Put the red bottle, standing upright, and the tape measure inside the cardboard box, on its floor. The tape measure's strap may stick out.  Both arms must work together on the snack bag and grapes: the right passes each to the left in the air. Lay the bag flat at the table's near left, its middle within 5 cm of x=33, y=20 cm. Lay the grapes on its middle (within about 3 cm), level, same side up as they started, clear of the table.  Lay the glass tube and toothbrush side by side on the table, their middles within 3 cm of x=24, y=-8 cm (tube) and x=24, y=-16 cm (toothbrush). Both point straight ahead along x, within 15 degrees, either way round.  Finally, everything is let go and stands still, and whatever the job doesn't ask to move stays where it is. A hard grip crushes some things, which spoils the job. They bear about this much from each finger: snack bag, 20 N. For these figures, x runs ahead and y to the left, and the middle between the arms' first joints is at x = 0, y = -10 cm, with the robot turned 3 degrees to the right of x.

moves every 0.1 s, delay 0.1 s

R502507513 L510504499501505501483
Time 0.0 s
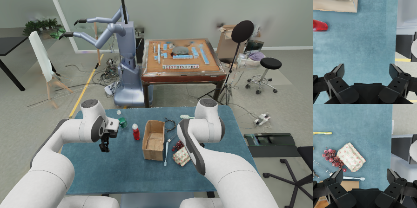C546 R553700360502600498498498400085e551613243 L430699362501600499499499400085e426614244

R504514527500499499500 L520508498502511502483
R504516530 L524509497502512502485
R506523538498498499500 L529513495503515502500
R507526543497497498500 L530516494503516502500
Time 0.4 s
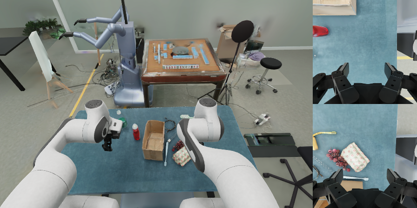C546 R553701364502600501498501400085e551612247 L434699362499600501491501400068e425614244

R509528548497497498500 L531517493503518502500
R510529551497496497500 L532518492503519502500
R511529552497496496500 L533518492503519502500
R512529552497496496500 L533518492503519502500
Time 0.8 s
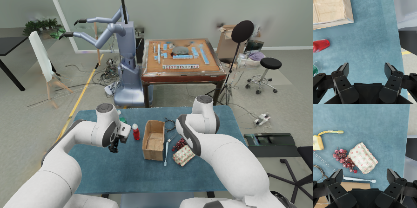C546 R553706374502600501499501400085e551608259 L442702362497600504477503403068e424614244

R512529551497496496500 L533518492503519502500
R512529551498496496500 L533518492503519502500
R512529551498496496500 L533518493503519502500
R513529551498496497500 L533519494503519502500
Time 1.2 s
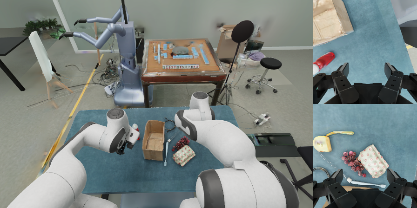C546 R554714389504600501502501400085e551606278 L453706361495599509457506410068e421614244

R513529551498496497500 L534520494502519502500
R513529551498496497500 L533521495502518503500
R514530551499497496500 L533522495501518503500
R513531551499497496500 L533522496502519503500
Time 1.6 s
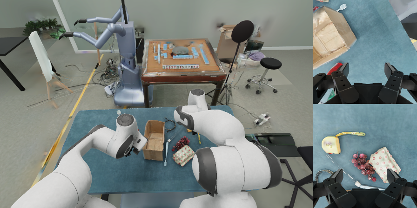C546 R555721402505600501504501400085e552607293 L463709360495599514441508419068e420613246

R513532551499497496500 L532522496502519503500
R512533550499497497500 L530522497502519504500
R512535550499497497500 L529523497502519504500
R512535549499497497500 L528523498502519504500
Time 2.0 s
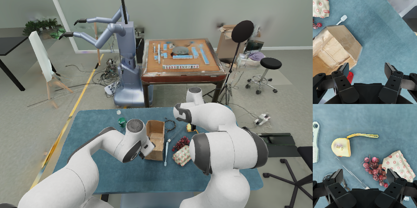C546 R556728415507600501506501400085e552611308 L473713359495598518428509431068e421611250

R512538547499497497500 L527524498502519504500
R512540546499497497500 L527525498502520505500
R512541544499497497500 L527525498502520505500
R511545541499497497500 L529528499503521505500
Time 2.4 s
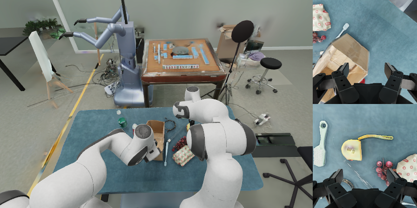C546 R557737426508600501507500400085e552618321 L482718359496597522416509446068e423609256

R509547538500497497500 L531529499503522505500
R508541531500497497500 L526526500502519504500
R507530522500498497500 L528530500502521504500
R506517514 L530532501502523504500
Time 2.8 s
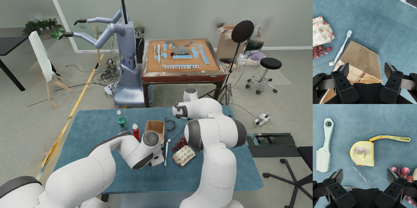C546 R558747434508600501509500400085e553625331 L489723359497596527408508462068e426608262

R506508509 L534535502503526505500
R506503507 L537539502503527505500
R505502505 L535543504502525505500
R505504504 L531545505501521504500
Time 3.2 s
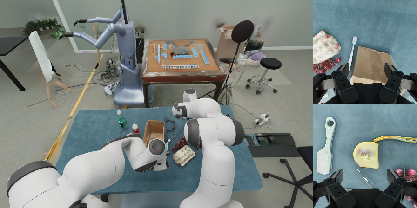C546 R558750437509600501509500400085e553628334 L499732359500594533401504489068e433606272

R504505502 L527544505500516503500
R503505502 L521534504499510501500
R501504502 L516530503498505500500
R500502502 L512526502498502499500
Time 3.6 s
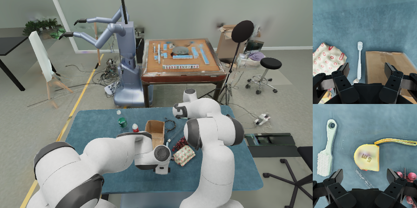C546 R559751438511599501510500401085e553629334 L505743360502594535400499507068e439607287

L508523502
L507522501
L506520501498500499500
L505518501
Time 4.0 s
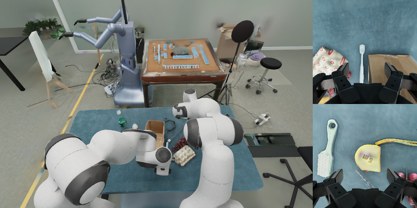C546 R559751438511599501510500401085e553629335 L507748360502594535400499510068e441608295

L505517501
L504516502499500499500
L503516503
L502514503
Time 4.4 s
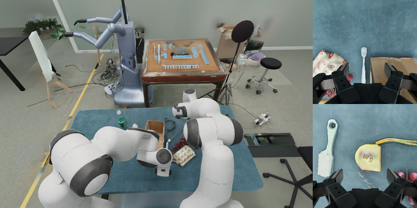C546 R559751438511599501510500400085e553629335 L508751359503594535401499511068e442609299

L502511503
L501509502
L501507502
L501506502
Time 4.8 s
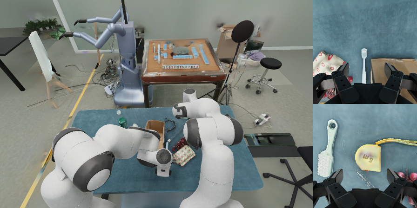C546 R559751438511599501510500400085e553629335 L508753360503594534401499511068e442610302

L501506502
L501506501
L501505501
L501503500
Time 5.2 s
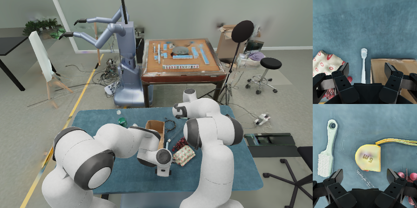C546 R559751438511599501510500400085e553629335 L508754360503594534401500510068e442611303

hold
hold
L501498499
L500498499
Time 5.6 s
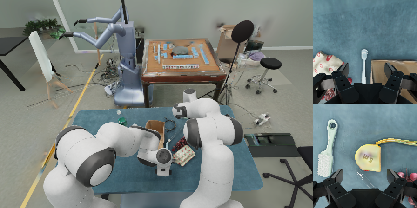C546 R559751438511599501510500400085e553629335 L508755360503594533401500510068e443611305

L500498499
L500498499
L499498500
L499498500
L499498500
L499498500
R509511497 L501512502501501500500
R516520495500501501500 L502523504501503500500
R518522495 L504526504
R515528499 L506530504497501500500
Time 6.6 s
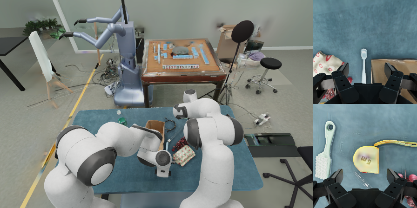C546 R561753437511599500509499400085e553629335 L508756361504593536401500512068e443612306

R511530503 L507529505497501501500
R507531506 L506526506
R505529507 L505522506
R505526508 L505519505
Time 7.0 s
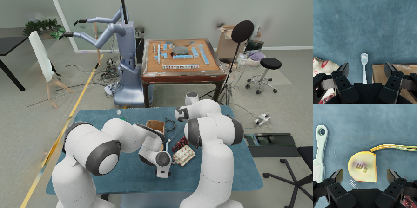C546 R564758435511599500507499400085e554631337 L508762362505594535401500513068e445615313

R505520508 L505514504
R505517509 L504512504
R505516509 L504511503
R505517509 L503511503
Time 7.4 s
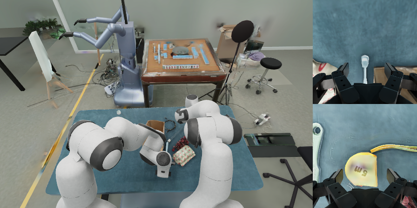C546 R564762435511599499508499400085e554633338 L509765363505594534401500513068e446617317

R505518509 L503512503
R505518509 L503512503
R505516509 L503510502
R505513509 L503509502
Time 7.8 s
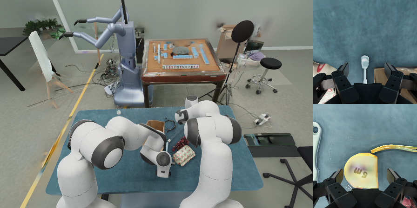C546 R564764435511599500508499400085e554634339 L509766363505594535401500513068e446618318

R505511510 L502507501
R505510510 L502507501
R504509509 L502506501
R502507508 L502506501
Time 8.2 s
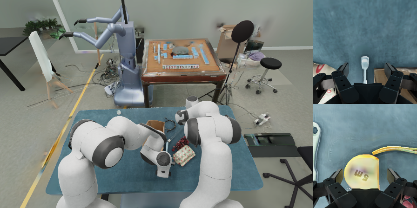C546 R565766436511599500508499400085e554635340 L509767364504594534401500513068e446618319

R500504506 L502505501
R497501504 L502503500
R497498502
R497497500
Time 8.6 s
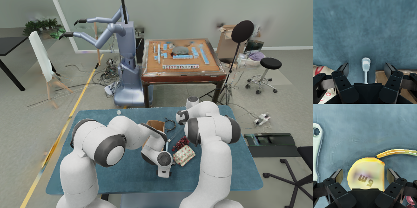C546 R566768438510599501509500400085e555637342 L510769364504594534401499513068e447619321

R499497498 L499498500
R500498497 L499498500
R500498496 L499498500
R500498496 L499498500
R500498496 L499498500
R500498496 L499498500
R499498496 L499498500
R499498496499500500460 L499498500500500500460
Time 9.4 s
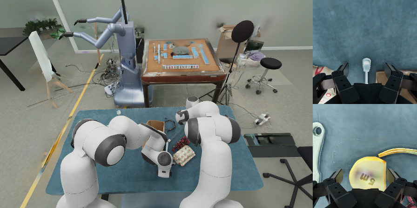C546 R565768438510599502509501400085e555637342 L510769364504594534401499513068e447620321

R499498497499500500460 L499498500500500500460
R499498497499500500460 L499498500500500500460
R499498497499500500460 L499498500500500500460
R499499498500500500460 L497500500500499500463
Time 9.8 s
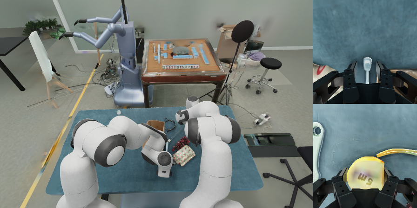C546 R565768438510599501509500400065e555637342 L510768364505594534401500513031e447619321

R500498499500500500460 L497501499499499500476
R500498499500500500460 L497502499499499500485
L497502498499500500485
L497502498499500500485
L497502498
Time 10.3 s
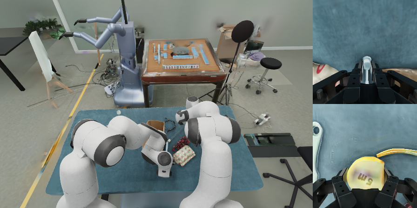C546 R565768437510599500509500400065e555637342 L510768364504594534401500513015e447619320

L497502498
L498502498
L498502498
R500485500 L498498498
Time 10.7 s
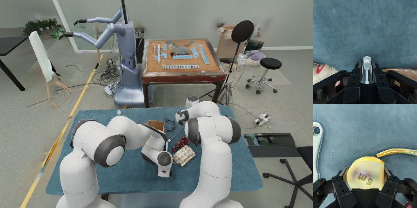C546 R565767437510599501509500400065e555636341 L510768364504594534401500513015e447619320

R499471500 L498495498
R499465500 L498494498
R495457499 L497487492
R491454497 L496481486
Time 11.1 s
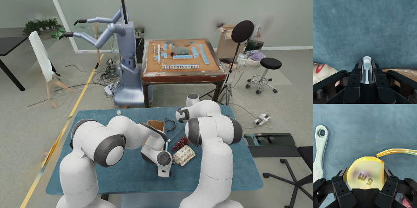C546 R566762437511599500509499400065e555634339 L510768364505594534401500513015e447619320

R488454495500501500490 L496474481500502501490
R489468495 L499475485501503501490
R484470493 L498477480502504500490
R479471492500503501490 L497482474502505500490
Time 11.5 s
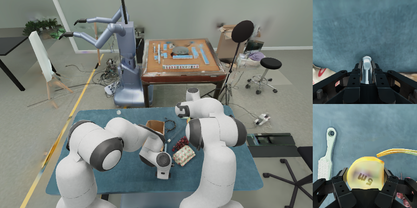C546 R564748437511599501510499400065e554628333 L508766360504595532401500512015e446617317

R474467491500504501490 L496486466502505500490
R478475493501504501490 L498488473502504500490
R473474492501504501490 L499488472503503499490
R469476490501505501490 L500487471503503499490
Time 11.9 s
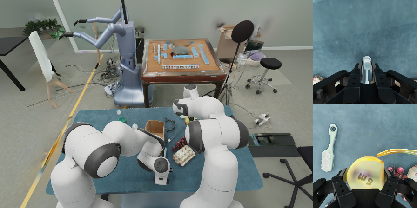C546 R558738434511599500509499400065e552623328 L505765350504595530401499516015e445614311

R463475488500505501490 L500488466504504498490
R470481491500505501490 L502487475504504498490
R468480490500505501490 L501487473504504498490
R467480489501505501490 L501487472504504498490
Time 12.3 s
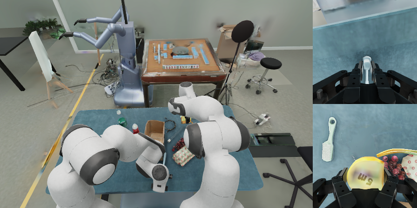C546 R550731431512599500507499400065e550619322 L504765341505595530402499518015e445612306

R462478488501505501490 L499488468504504498490
R470483491501505501490 L501488476505503498490
R469482490501505501490 L501489476505501498490
R472484491500505501490 L503489478505500498490
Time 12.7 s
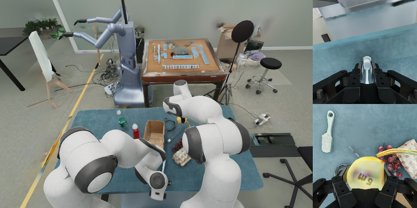C546 R541725427512599500505499400065e548616318 L502765332505595529402500519015e445611302

R473485492500505501490 L503490478505499499490
R475487493500504502490 L503491481505499499490
R482491497501504502490 L504493484505494499490
R489496499501504502490 L504494488505490499490
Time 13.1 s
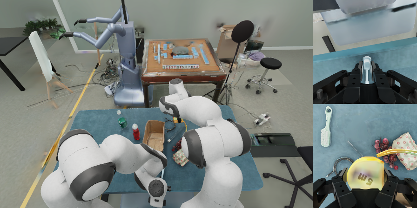C546 R534721424512599500504499400065e547615315 L501765324505595530402500518015e445610298

R494499500501504502490 L505495491505488499490
R495501501500503502490 L506495493504490499490
R495501501500503502490 L507497495504493499490
R495501502500503502490 L507499497504495500490
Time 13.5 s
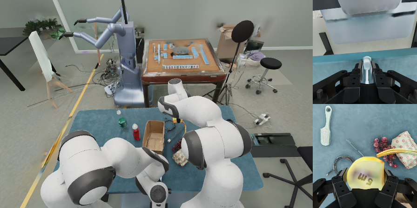C546 R534720424512599500503499400065e547614314 L500766321502595531400500507015e446610296

R495501502500503502490 L507502498503496500490
R496500502 L508505497502496500490
R497500502 L508504496
R498500503 L509504496
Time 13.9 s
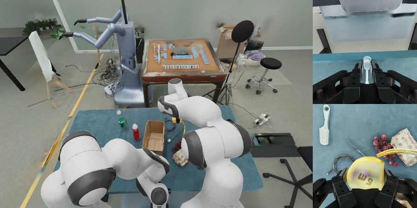C546 R533720424511599499501499400065e546614314 L500766321500594533400500502015e447610296

R500500503 L511502497
R501500503 L512501498
R501500503 L512500499
R500500503 L512500499
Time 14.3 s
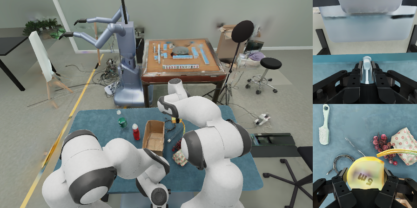C546 R532720424510599499500499400065e546614314 L499767320500595532400499501015e447610297

R500500503 L512500499
R499501502 L511500499
R500501502 L507501500
R500502501 L503501501
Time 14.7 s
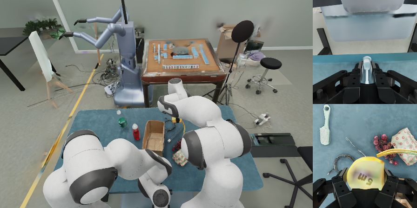C546 R532720424510599500500500400065e546614314 L502767320500594534400500502015e448610297

R500502501
R500502501 L498500501
R500502501 L498500501
L498499501
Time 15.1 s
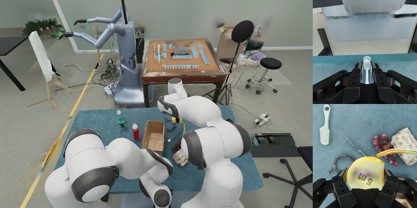C546 R532720424510599500500500400065e546614314 L503767320500594534400500502015e449611298

L498499501
L498499501
L498499501
L498499501
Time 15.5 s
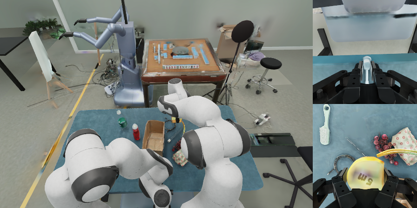C546 R532720424510599499500499400065e546615315 L503767320500594534400500502015e449611298

L498499501
L498499501501500500520
L498499501501500500520
L498495501501500500520
L498491501500500500511
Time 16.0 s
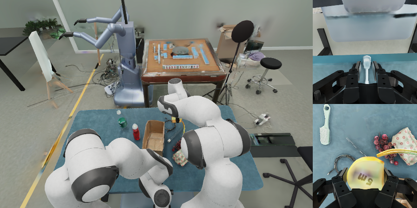C546 R532720424510599500500499400065e546615315 L503767320500594534400500502029e448611298

L498486505494500500500
L498481509487501501500
R486498494 L497477514482502500500
R472496490500501500490 L495475519480502499500
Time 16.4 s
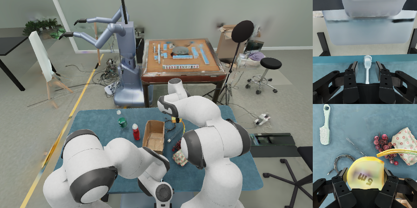C546 R532720424510599499500499400065e546615315 L503766320498597525400498500035e447610297

R465495487 L493476517482502499500e481490460
R457493483 L486479521484502495500e481491463
R455491481501503500490 L479482525484502491500e481492468
R455489479501504500490 L473483530485501487500e480493475
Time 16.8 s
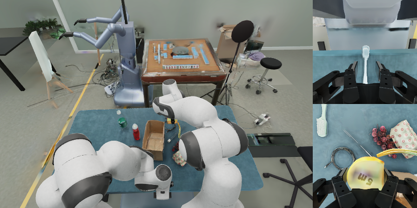C546 R522720422510599499501499400065e544614314 L502762325498600509400498499035e444608292

R468490481501503500490 L474486527488501488500e482495481
R469490481501503500490 L468488531491500486500e481495486
R468490480501503500490 L464489534493499485500
R463491478501504500490 L462490534495498485500
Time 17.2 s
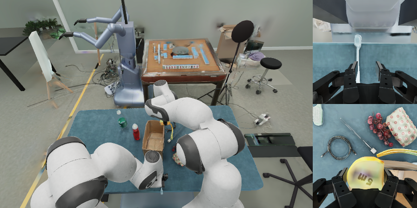C546 R510719418510599499500499400065e542614312 L495760332507600497400507497035e441607289

R468492480501504499490 L470491526497499488500
R469499480501503499490 L472489523498497491500
R470506481501503499490 L475486521499494493500
R470512481501503499490 L473483524500492494500
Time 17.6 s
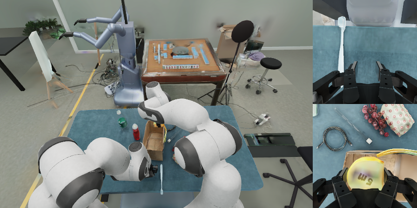C546 R500718413510599499498499400065e539614311 L484760342517598494402517492035e438607290

R476514484501503499490 L478483520501494495500
R485525489 L475480521502492497500
R493536494 L472478522503491499500
R498545498 L468477524504489501500
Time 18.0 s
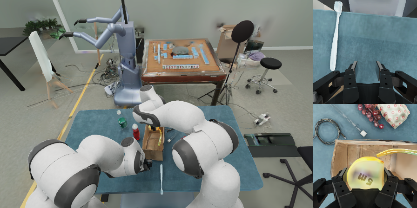C546 R492720408511599497497498400065e538614311 L477757349520598496403519484035e435606290

R500541500503502500490 L473479518504490501500
R501541501503501499490 L472478518504488501500
R503540502503501499490 L471478519504487502500
R504542502504501498490 L467476522505485503500
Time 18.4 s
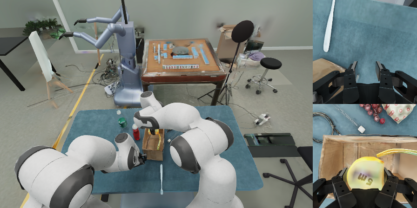C546 R491733407509599496495496400065e536617316 L467752357518598502405518473035e431606285

R505535502504500498490 L473479517504488503500
R505537502504500498490 L473479518504488503500
R504538502504500498490 L473479519505488504500
R504541502504500498490 L471477523505486504500
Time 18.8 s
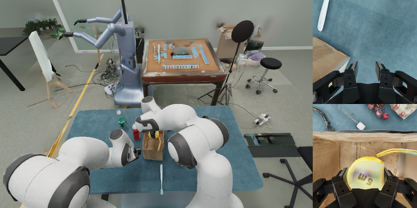C546 R491744407509600496495496400065e535620320 L458748364514599508409516461035e429606281

R504535502504500497490 L476480519504489503500
R504533502504499497490 L479480519504489503500
R503528502504499498490 L482481517503491503500
R502524502504499498490 L485483516503491503500
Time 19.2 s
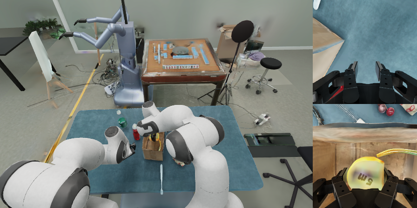C546 R492754407509599495495496400065e533623325 L449744370509599513415514450035e429606278

R502521502504500498490 L487484515503493502500
R502518502505500498490 L489485513503494502500
R501515502505500498490 L491487510502495502500
R501513502504499498490 L495489506501497502500
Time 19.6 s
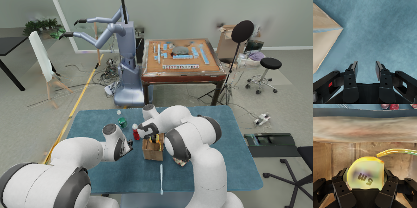C546 R492760407509599495494496400065e532626328 L444741374506599516419514444035e430606278

R501512502504499498490 L499491503
R502512502504499498490 L501492501
R501512503504499498490 L502492500
R501512503504499498490 L502492500
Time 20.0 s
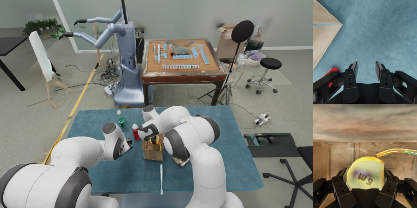C546 R492763407509599495494496400065e532627329 L443741375504599516420513442035e430606278

R501509503504499498490 L502492500
R501506504504499499490 L502493501
R500504504504500499490 L501495500
R500502504505500499490 L500497500
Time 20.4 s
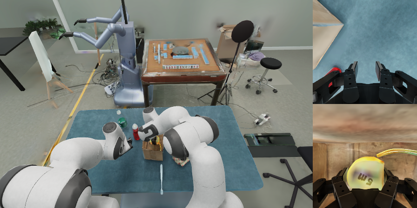C546 R492765407510599495495496400065e531628330 L443739375504599516419513442035e430606276

R500502504504499499490
R501502503504499498490
R501502501503499499490 L500502499
R501502500 L500502499
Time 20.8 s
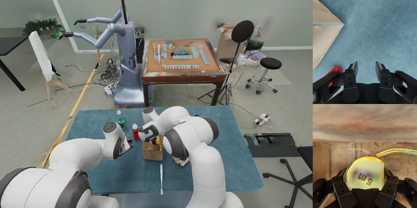C546 R492765408510599498495498400065e531628330 L443738375504599517419513442035e430606275

R500502498 L500502499
R501501498 L500502499
R501500498 L500502499
L500502499
